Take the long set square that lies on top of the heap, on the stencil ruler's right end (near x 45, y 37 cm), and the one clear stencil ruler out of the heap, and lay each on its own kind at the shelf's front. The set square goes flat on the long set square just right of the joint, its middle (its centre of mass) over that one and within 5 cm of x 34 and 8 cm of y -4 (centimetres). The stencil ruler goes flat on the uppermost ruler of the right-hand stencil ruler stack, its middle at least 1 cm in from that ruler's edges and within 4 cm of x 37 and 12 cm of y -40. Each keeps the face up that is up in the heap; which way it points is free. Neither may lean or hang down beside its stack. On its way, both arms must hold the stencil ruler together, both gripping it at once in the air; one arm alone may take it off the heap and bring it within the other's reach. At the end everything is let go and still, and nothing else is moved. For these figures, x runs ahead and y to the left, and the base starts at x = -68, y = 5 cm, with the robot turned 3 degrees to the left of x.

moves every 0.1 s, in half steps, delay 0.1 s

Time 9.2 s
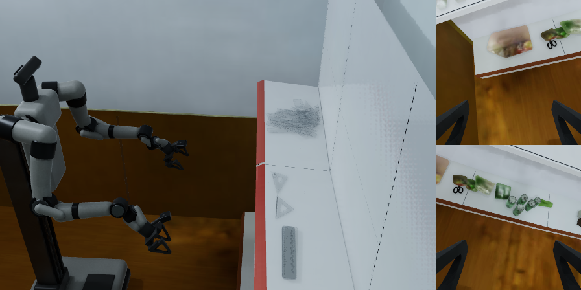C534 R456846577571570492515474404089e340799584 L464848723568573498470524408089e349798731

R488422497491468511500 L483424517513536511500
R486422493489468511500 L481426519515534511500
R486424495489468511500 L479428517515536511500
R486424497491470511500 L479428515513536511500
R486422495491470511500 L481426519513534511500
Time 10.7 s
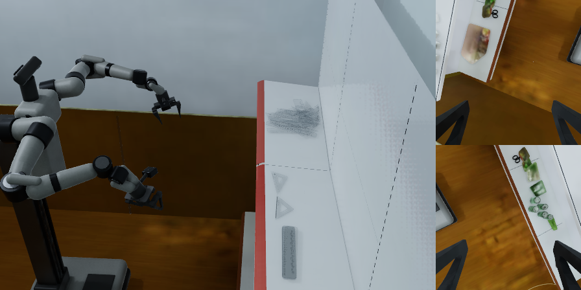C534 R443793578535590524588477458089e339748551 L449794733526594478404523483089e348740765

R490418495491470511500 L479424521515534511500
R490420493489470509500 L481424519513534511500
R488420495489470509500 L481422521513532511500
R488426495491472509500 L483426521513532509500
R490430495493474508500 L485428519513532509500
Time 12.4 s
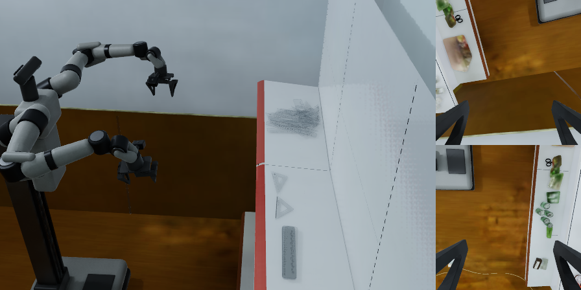C534 R438766577513596524599488496089e342730552 L441767739504599487404508528089e350728763

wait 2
B505500499
B510500498
B515500498
B518500498
B519500498
B519500498
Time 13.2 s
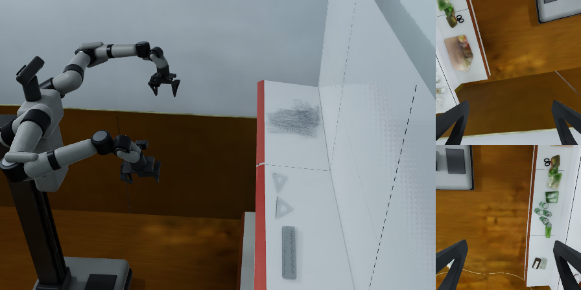C534 R441766576513596524599488496089e345730552 L445767738504599487404508528089e353728763

B519500498
B519500498
B519500497
B519500497
B519500498
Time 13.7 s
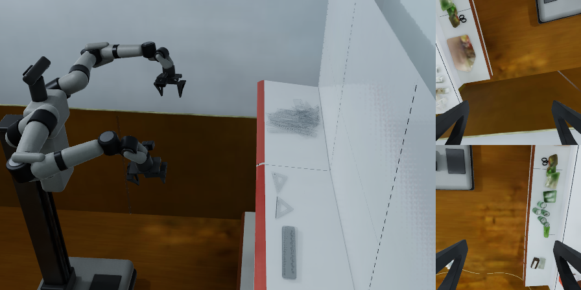C534 R447766575513596524599488495089e350730552 L452767737504599487404508529089e360728762

B519500498
B519500498
B519500498
B519500497
B519500497
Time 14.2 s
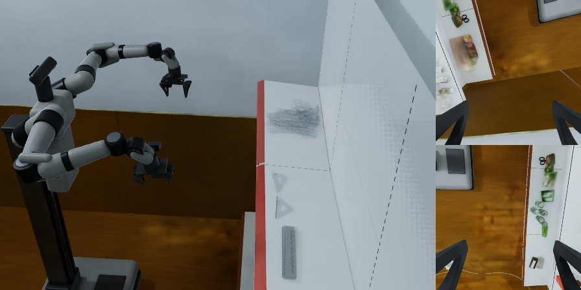C534 R453766574513596524599488495089e356730551 L459767736504599487405508529089e367728762

B519500498
B519500498
B519500498
B519500498
B519500498
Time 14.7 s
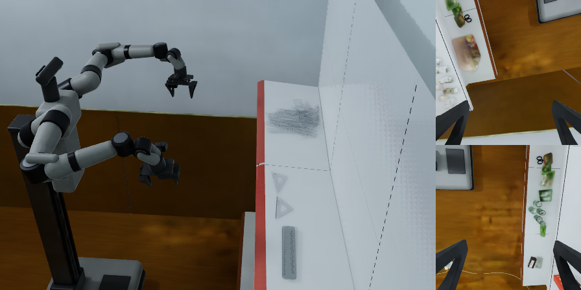C534 R458766573513596524599488494089e361730551 L465767735504599487405508530089e373728761

B520500497
B520500497
B520499498
B519499498
B519499498
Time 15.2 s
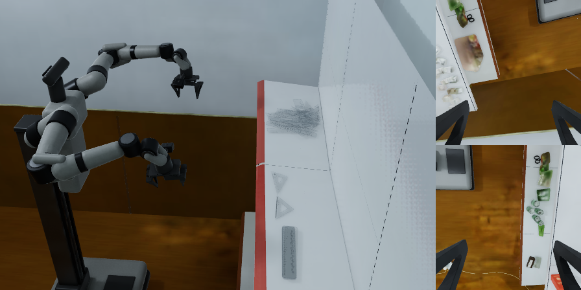C534 R464766572514596524599488493089e367730550 L472767734504599487405508530089e380728761

B519499498
B519499498
B519499498
B519499497
B519499497
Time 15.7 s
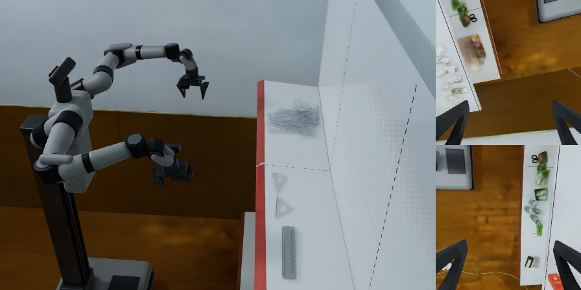C534 R469766571514596523599488493089e372730550 L478767733504599487405508531089e386728760

B519499497
B519499498
B519499498
B519499498
B519499498
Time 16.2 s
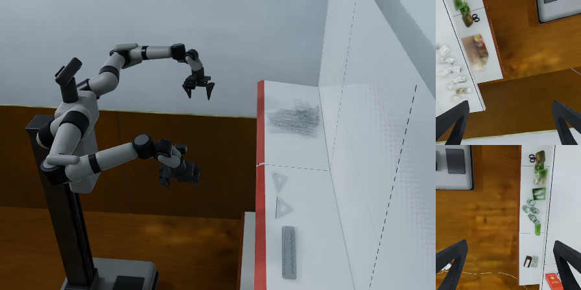C534 R475766570514596523599488492089e378730549 L485767731504599487405508531089e394728759

B519499498
B519499497
B519499497
B519499498
B519499498
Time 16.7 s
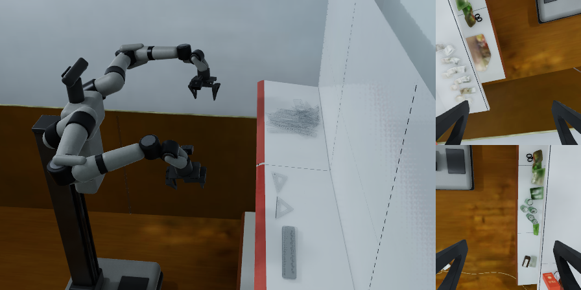C534 R481766569514596523599488492089e383730548 L491767730504599487406508532089e400728758

B519498498
B519498498
B519498498
B519499497
B519499497
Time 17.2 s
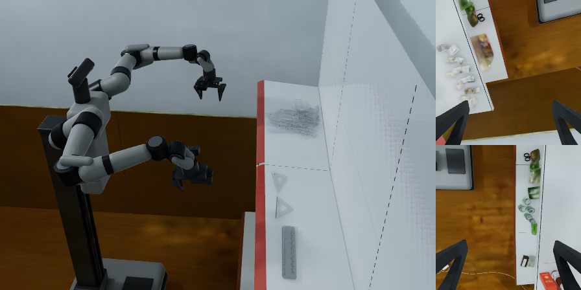C534 R486766567514596523599488491089e388730547 L497767729504599487406508532089e406728758

B519499498
B519499498
B519499498
B519499498
B519499497
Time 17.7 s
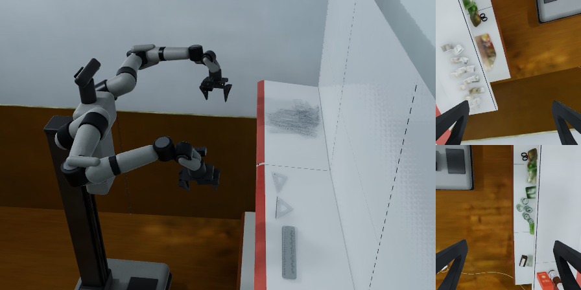C534 R492766566514596523599488491089e394730547 L504767727504599487406508533089e414728757

B520499497
B520499498
B520499498
B519499498
B519499498
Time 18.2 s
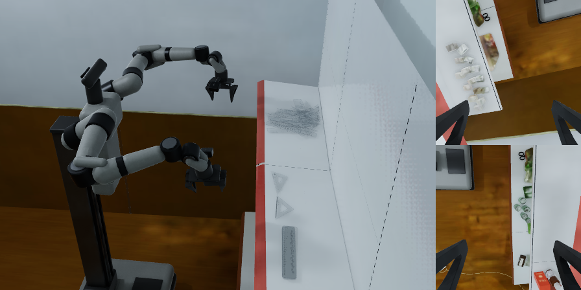C534 R498766565514596523599488490089e400730546 L511767726504599487406508533089e420728756

B519499498
B519499497
B519499497
B519498498
B519498498
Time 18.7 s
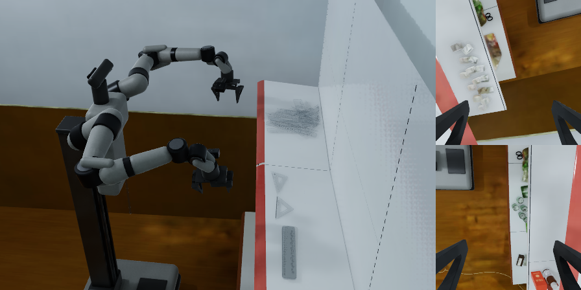C534 R503766563514596523599488489089e405730545 L517767724503599487406508534089e427728755

B519498498
B519499498
B519499497
B519499498
B519499498
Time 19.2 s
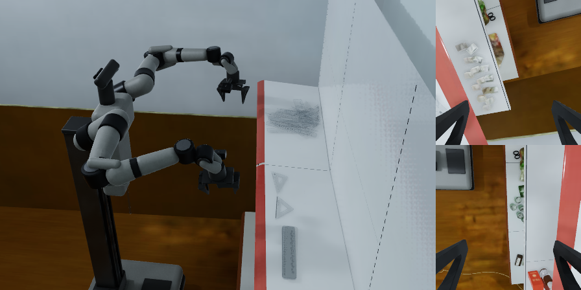C534 R508766562515596523599488489089e410730544 L523767723503599487406508534089e433728754

B519499497
B519499497
B519499498
B519499498
B519499498
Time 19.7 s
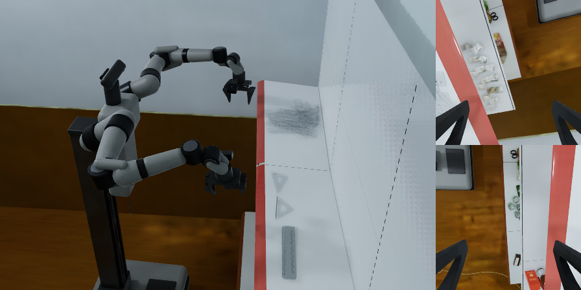C534 R514766560515596523599488488089e416730543 L530767721503599487407508535089e440728753

B519499498
B519499497
B520499497
B520499498
B520499498
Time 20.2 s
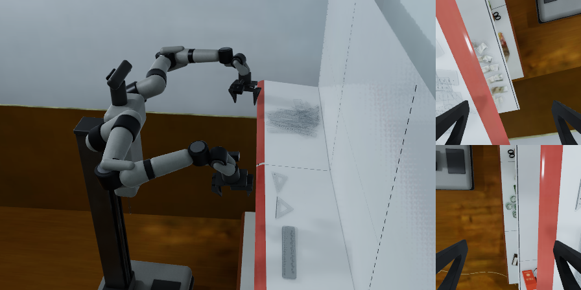C534 R520766559515596523598488488089e422730542 L537767720503599487407508536089e447728752

B519499498
B519499498
B519499497
B519499498
B519498498
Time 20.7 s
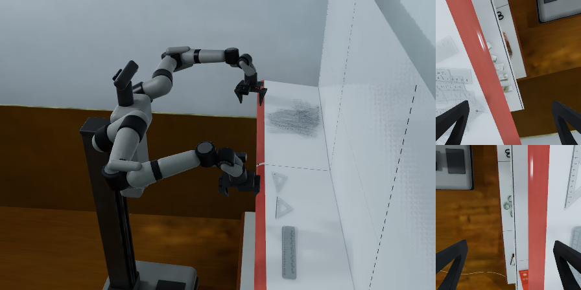C534 R526766557515596523598488487089e427730541 L543767718503599487407508536089e454728751

B519498497
B519499497
B519499498
B519499498
B519499498
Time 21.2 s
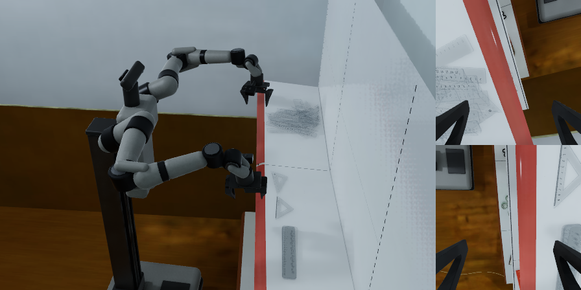C534 R531766556515596523598488487089e433730540 L550767716503599487407508537089e460728749

B519499498
B519499498
B519499497
B519499497
B519499498
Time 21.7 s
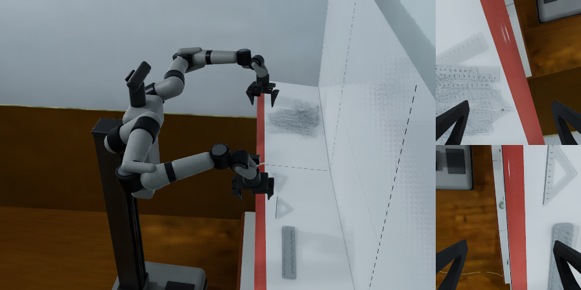C534 R537766554515596522598488486089e438730539 L556767715503599487407508537089e467728748

B519499498
B519499498
B520499498
B520499498
B520499498
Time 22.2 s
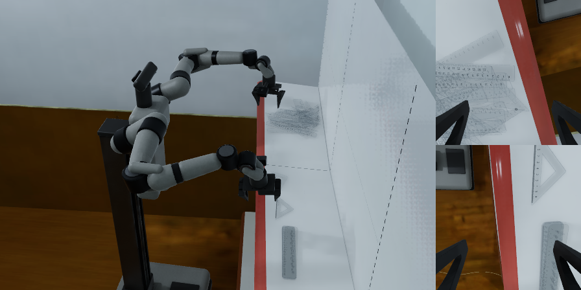C534 R542766553515596522598488486089e443730538 L562767713503599487408508537089e473728747

B519499497
B519499497
B519499498
B519498498
B519498498
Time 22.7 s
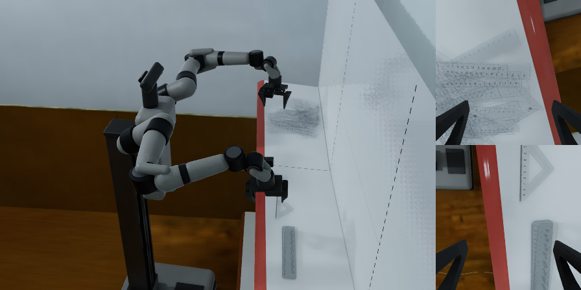C534 R547766551515596522598488485089e449730537 L568767711503599487408508538089e479728746

B519499498
B519499497
B519499497
B519499498
B519499498
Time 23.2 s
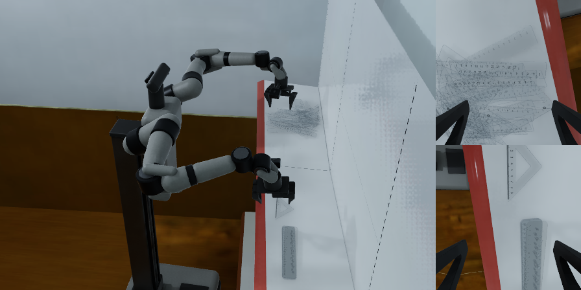C534 R553766549516596522598488484089e454730536 L576767709503599487408508539089e487728744

B519499498
B519499498
B519499498
B520499498
B520499497
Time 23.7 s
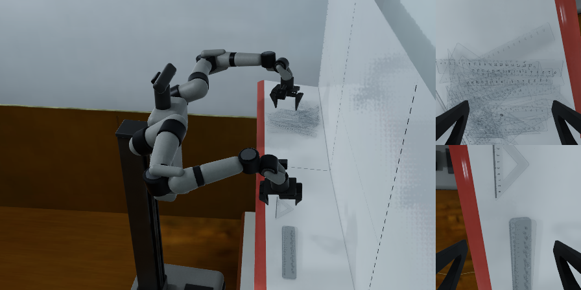C534 R559766548516596522598488484089e460730535 L582767708503599487408508539089e493728743

B520499497
B519499498
B519499498
B519499498
B519499498
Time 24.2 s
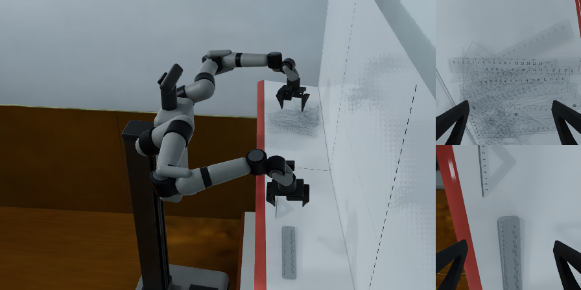C534 R564766546516596522598488483089e465730534 L588767706503599487409508540089e500728742

B514499498
B509499499
B505499499
hold
hold
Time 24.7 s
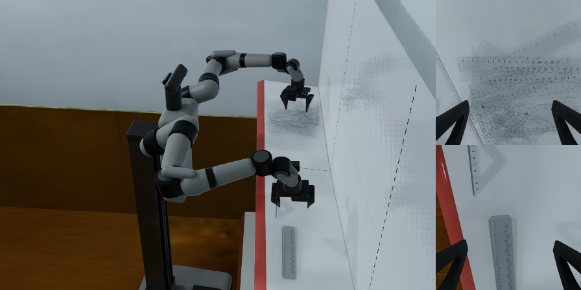C534 R567766545516596522598488483089e468730533 L592767705503599487409508540089e503728741

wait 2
L502500502502508500500
L502502502504514499500
L502508502504524499494
L504512499504532501494e515504491
L506514501506534501491e520502488
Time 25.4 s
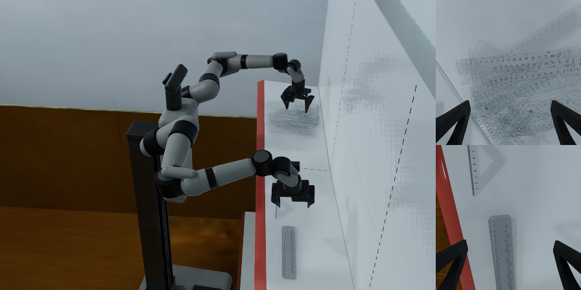C534 R567766545516596522598488483089e468730533 L592770706501599490416506555083e505730740

L508504498506536499495
L509500496506538497492
L508504500506536497495
L508506498506536499492
L510506498508536498495e525478473
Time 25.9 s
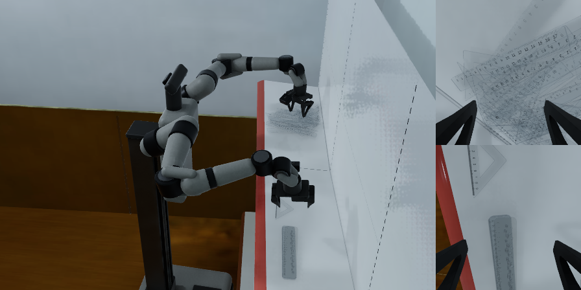C534 R567766545516596522598488483089e468730533 L593774706499600495439503579070e510729736

L511502496507538497492
L513496493505538495495
L511502496506536497492
L508508498506534499495
L507504495504522499500
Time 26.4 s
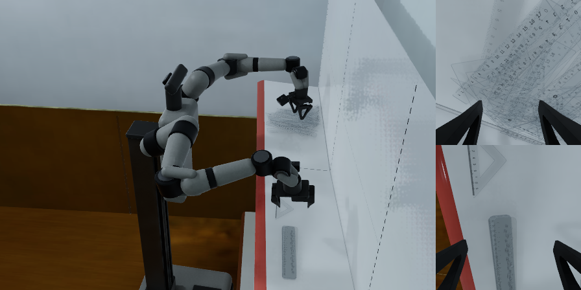C534 R567766545516596522598488483089e468730533 L595777707500600501468499595057e516726730

L507502497506522499495
L508506498506530499495e524486467
L508506498506526499495
L508498490502518498500
L504494491500510498500
